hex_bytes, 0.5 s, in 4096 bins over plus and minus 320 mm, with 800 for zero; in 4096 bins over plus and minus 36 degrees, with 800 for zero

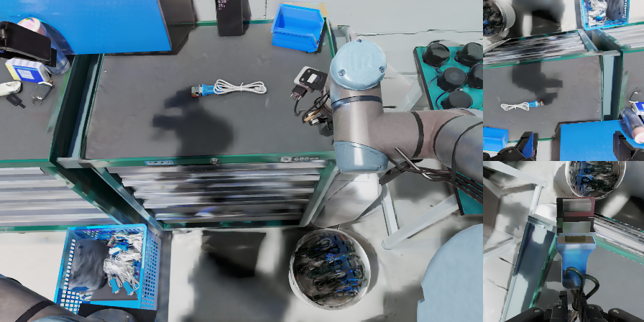R 189 671 440, 10 94 33, -92 21 -34, 14. L -311 335 326, 7 88 48, -99 1 12, 88. Camera 751, -3 90 44, 100 4 0

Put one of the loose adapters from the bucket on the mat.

6948418DC6EB675B24FEC800800800800800800000
